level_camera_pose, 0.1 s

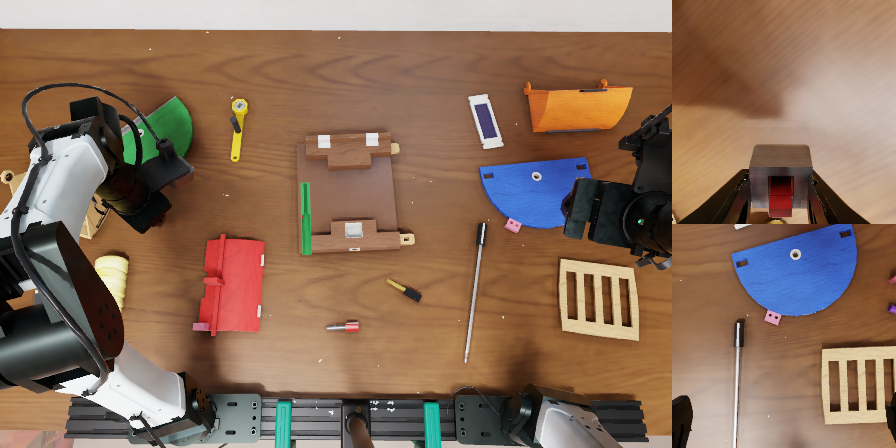R 333 522 192, 8 90 43, 99 0 -17, 91. L -311 725 260, 0 100 0, 76 0 -65, 26. Camera 786, 0 95 32, 100 0 0
R583631298508590543599500483091 L422681315500600500576500435026

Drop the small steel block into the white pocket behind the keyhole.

L422681315500600500576499435014
